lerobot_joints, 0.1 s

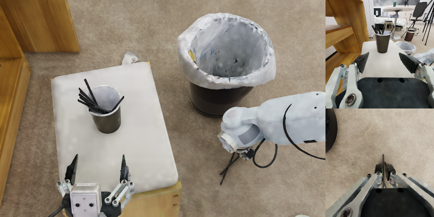R joints -29 48 -44 71 152 33 51, 360 -370 12, 1 -26 -97, -100 -5 0, 9. L joints 77 -51 -19 -133 -30 23 8, 421 50 488, 75 -62 -23, -64 -77 0, 84. Camera 130 149 1138, 39 -33 -86, -64 -77 0
{"right_j1.pos": -28.9, "right_j2.pos": 47.7, "right_j3.pos": -44.4, "right_j4.pos": 70.8, "right_j5.pos": 151.8, "right_j6.pos": 33.1, "right_j7.pos": 50.6, "right_grip.pos": 9, "left_j1.pos": 76.7, "left_j2.pos": -50.7, "left_j3.pos": -19.3, "left_j4.pos": -133.4, "left_j5.pos": -30.2, "left_j6.pos": 22.6, "left_j7.pos": 8.3, "left_grip.pos": 83}

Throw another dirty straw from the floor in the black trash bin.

{"right_j1.pos": -29.6, "right_j2.pos": 48.1, "right_j3.pos": -43.5, "right_j4.pos": 70.5, "right_j5.pos": 151.4, "right_j6.pos": 33.2, "right_j7.pos": 50.7, "right_grip.pos": 0, "left_j1.pos": 76.7, "left_j2.pos": -50.7, "left_j3.pos": -19.3, "left_j4.pos": -133.4, "left_j5.pos": -30.2, "left_j6.pos": 22.6, "left_j7.pos": 8.3, "left_grip.pos": 84}
